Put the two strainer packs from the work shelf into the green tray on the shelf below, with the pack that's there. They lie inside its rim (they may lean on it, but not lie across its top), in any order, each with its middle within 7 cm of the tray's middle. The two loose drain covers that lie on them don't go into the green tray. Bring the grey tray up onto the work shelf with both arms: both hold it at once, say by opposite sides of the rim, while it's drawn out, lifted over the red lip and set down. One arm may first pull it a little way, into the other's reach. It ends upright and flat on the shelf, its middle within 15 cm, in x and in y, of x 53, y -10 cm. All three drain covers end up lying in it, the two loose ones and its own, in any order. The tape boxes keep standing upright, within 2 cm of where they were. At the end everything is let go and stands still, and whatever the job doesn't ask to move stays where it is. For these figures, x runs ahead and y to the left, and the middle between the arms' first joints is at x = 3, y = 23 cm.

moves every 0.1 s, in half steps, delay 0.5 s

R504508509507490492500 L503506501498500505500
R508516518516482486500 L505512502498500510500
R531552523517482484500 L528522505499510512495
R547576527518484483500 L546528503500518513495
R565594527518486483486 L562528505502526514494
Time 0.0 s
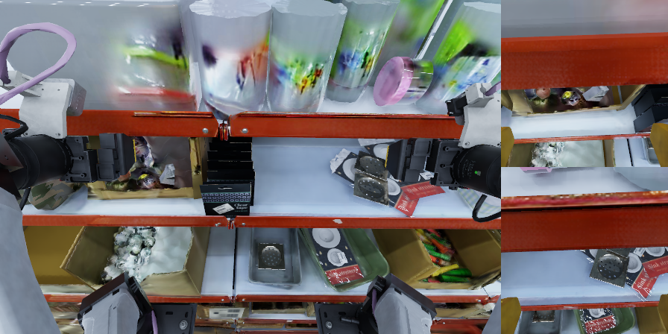C546 R576563323502555583600499498094 L438564324501556583600500499095

R572598528518488483486 L562528507505526515500
R577586537518486483474 L562526511508526514495
R577578544518484483481 L559522513511526515500
R575562558517480485474 L561516518517524514495
R573552568518478487483 L565512523519526513500
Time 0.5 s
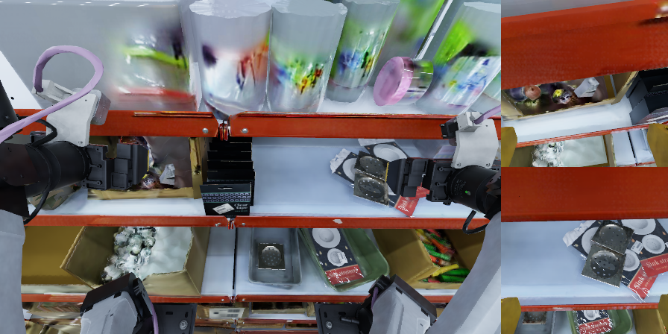C546 R582576325502554584600499499092 L445568325507558581599506487090

R568538586518476487476 L574506528526526514494
R561532595518476487484 L578500535533526514500
R553526610520474486477 L596492542541528517493
R554518618521474488485 L608486549547528516495
R552516619520478491482 L633490551551532521492
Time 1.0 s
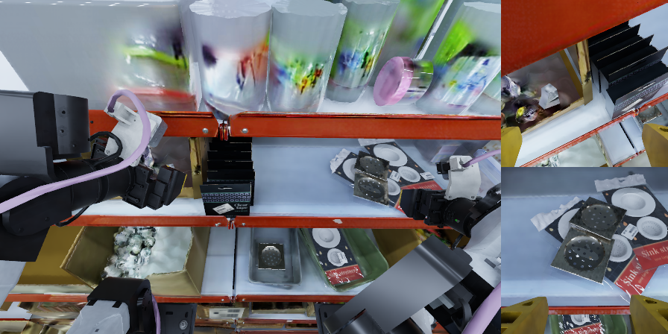C546 R597600331498553584600502502052 L462577325525559577590515459082

R543518612517480494490 L648492549555532523494
R527514589514484498489 L653498546557532524492
R516510568511486499495 L651496547559532523495
R505498540509492500500 L642498550560530521493
R499492522509494500500 L639496549560532521495
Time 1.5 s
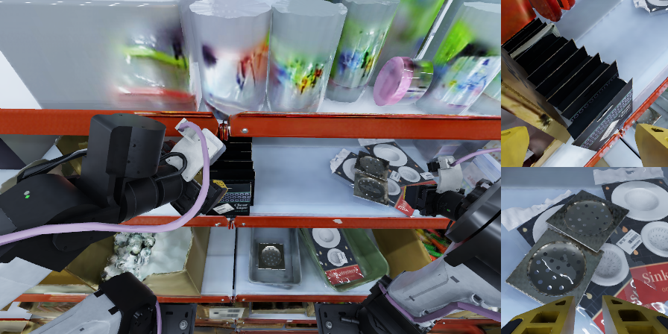C546 R608614348485553584599504515015 L484582329542551575571533438072

R495488513507494501500 L634500548560536521493
R493490510507494501500 L634508547558540522495
R493492510506494504500 L634516547557548524495
R493492510506494504500 L643518544555558528500
R493494508505496502500 L641538539544568535500
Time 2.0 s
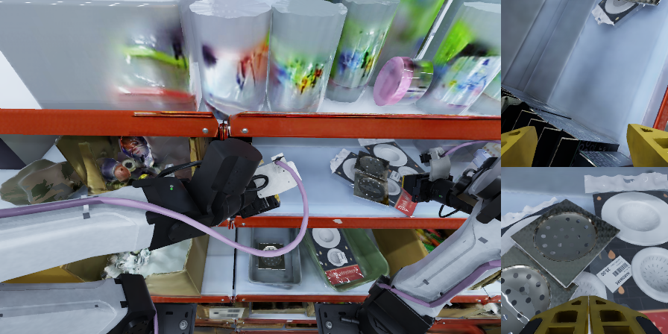C546 R613620361480551584597503522000 L515594336551546573540563433061

R494494507 L635562535535574543500
R495496504 L617574525522572552500
L602582515509570558500
L587564498500564557500
L575554486493558556500
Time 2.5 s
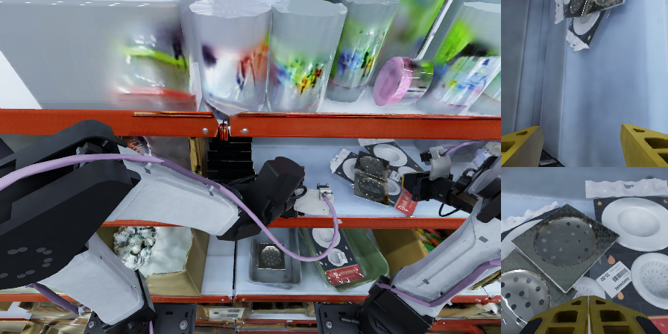C546 R613619362478549585597502523000 L538610344559544568501584445053

L562544482488546550500
L558542482484536542500
L547548487484524536500
L542552490483518530500
L534548493486512522500
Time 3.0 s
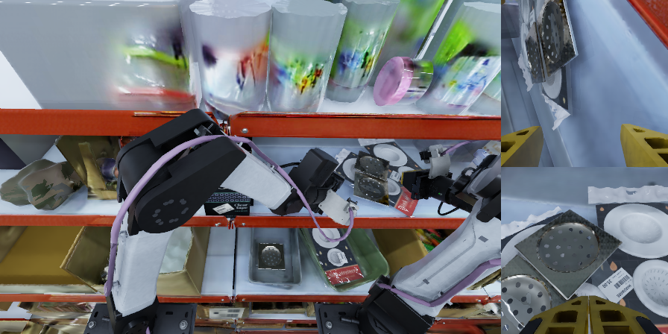C546 R612618363477547585597502525000 L561623351567557547456582463053

L531536497489508514500
L519524493491506509500
L512514488492506506500
L506512484493506503500
L507510486493504503500
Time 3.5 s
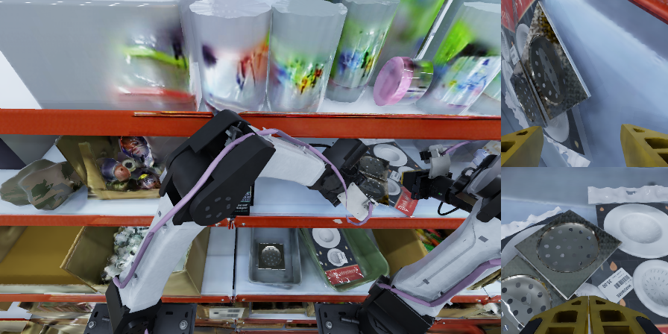C546 R612618363477547585597502525000 L574626354562571535436571469053

L507510486495504503500
L507510486495504503500
L506510489495504503500
L505508491
L502504495
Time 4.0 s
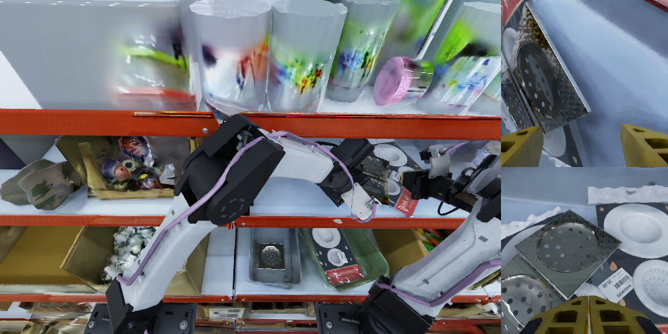C546 R612618363477547585597502525000 L576629355559574532433567468053

hold
hold
hold
hold
L510498502502506495500
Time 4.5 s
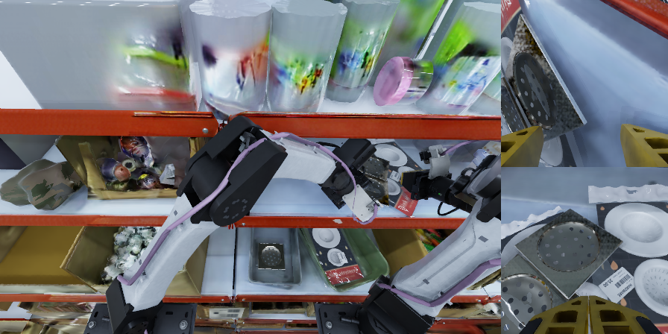C546 R612619363477547585597503525000 L577630354559576529432565468053

L519498502505512491500
L520510504503512492500
L519522507503508497500
L521520512
L525510517
L528504518
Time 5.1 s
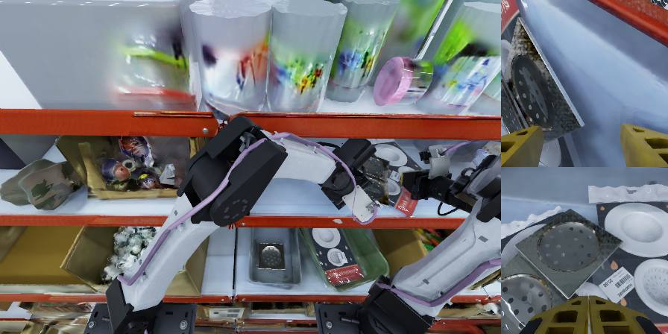C546 R612619363477547585597503525000 L577630353559576528431565468053

L526506514
L523502512500502500500
L517502508502502499500
L526476512506498480500
L536450521510494460500
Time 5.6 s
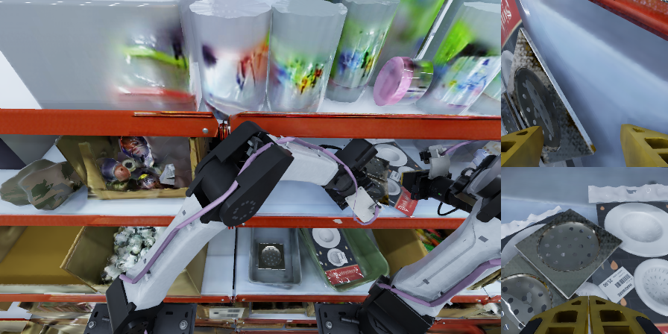C546 R612619363477547585597503524000 L582633354562574526432567472053

L531442519511492447486
L516436515510490440486
L500430509507488438477
L493424508505488438484
L489430505505490443479
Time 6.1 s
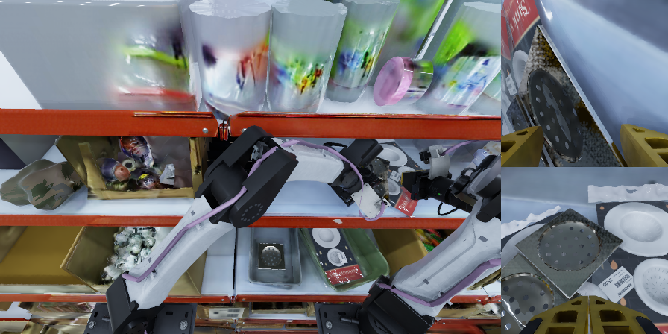C546 R612619363477547585597502524000 L587631357565571527435570473053

L485432507503490448487
L487430510503490454488
L484438514500490462491
L482448513498492472487
L475468507495492485490
